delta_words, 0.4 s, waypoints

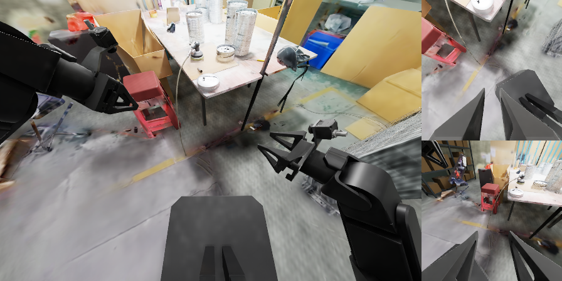R 150 275 159, -64 31 71, 74 0 67, 54. L -209 206 232, 23 87 43, 87 0 -49, 27. Base. Camera 461, -1 86 51, 100 1 0

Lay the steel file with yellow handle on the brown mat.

R right 0 open 1 L right 0 tipaway 0 open 2 B520495495
